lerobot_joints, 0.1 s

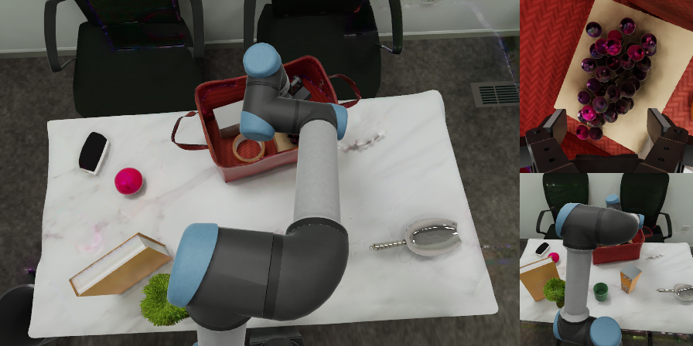R joints -195 -60 91 -127 -104 129, 669 -105 118, 4 -27 -96, -57 78 -24, 69. Camera 205 34 1104, 28 -4 -96, -12 -99 1
{"j1.pos": -195.2, "j2.pos": -60.4, "j3.pos": 91.2, "j4.pos": -127.2, "j5.pos": -104.1, "j6.pos": 128.8, "grip.pos": 81}

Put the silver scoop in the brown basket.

{"j1.pos": -200.4, "j2.pos": -68.9, "j3.pos": 91.3, "j4.pos": -118.3, "j5.pos": -99.1, "j6.pos": 117.2, "grip.pos": 82}
